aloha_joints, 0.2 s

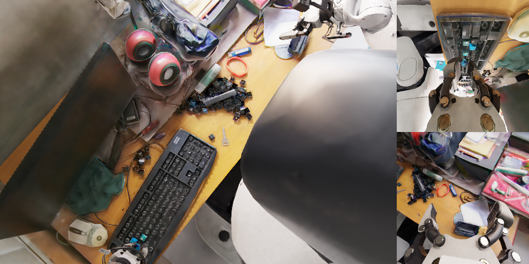R joints -130 -69 149 -121 -31 -50 48, 256 -455 167, 77 29 -57, 36 -93 1, 120. L joints -47 -67 109 -122 -152 2 -20, 244 330 84, 1 -24 -97, 100 4 0, 13. Camera 202 71 1008, 8 -13 -99, -83 -55 0
[-0.821, -1.167, 1.903, -2.121, -2.648, 0.030, -0.349, 0.11, -2.276, -1.199, 2.602, -2.115, -0.533, -0.875, 0.838, 1.00]

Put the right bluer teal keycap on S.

[-0.798, -1.161, 1.893, -2.109, -2.650, 0.020, -0.345, 0.06, -2.276, -1.199, 2.602, -2.115, -0.533, -0.875, 0.838, 1.00]
